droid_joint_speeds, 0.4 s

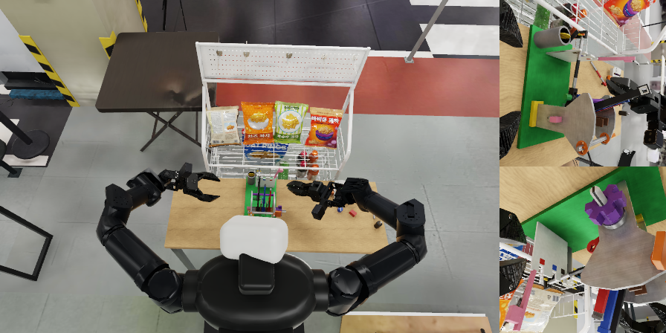R joints 99 -117 -65 -86 21 -28 -9, 495 -173 123, 41 76 -50, 31 39 87, 17. L joints 92 130 46 -73 73 -29 -49, 475 141 138, 5 -88 -47, -100 -5 0, 80. Camera -112 20 1347, 50 -1 -86, 0 -100 1

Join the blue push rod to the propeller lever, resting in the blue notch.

[0.05, 0.41, 0.01, -0.43, -0.44, 0.44, 0.23, 0.81, 0.00, 0.00, -0.01, 0.00, -0.01, -0.01, 0.00, 0.14]
